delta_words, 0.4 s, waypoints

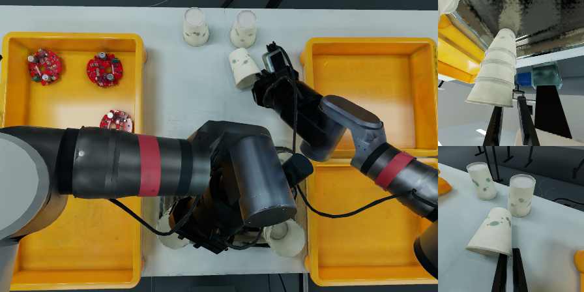R 133 649 231, -38 66 65, 87 2 49, 5. L -40 515 -145, -41 74 -54, 86 12 -49, 21. Camera 691, 3 100 7, 100 -3 0

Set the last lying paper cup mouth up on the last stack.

R right 1 up 5 near 4 tipnear 1 close 3 L up 11 tipaway 0 open 2
